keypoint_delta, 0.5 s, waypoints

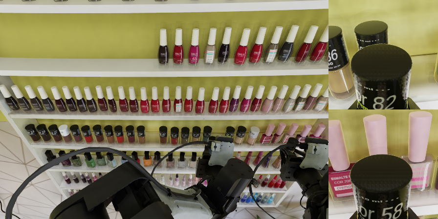R 372 466 360, 7 18 98, 100 2 -7, 28. L 139 471 373, 6 19 98, 100 6 -8, 28. Camera 505, -1 63 77, 100 1 0

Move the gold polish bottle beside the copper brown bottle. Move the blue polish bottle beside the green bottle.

R502498501500498498480496503 L541498496479491504500495499
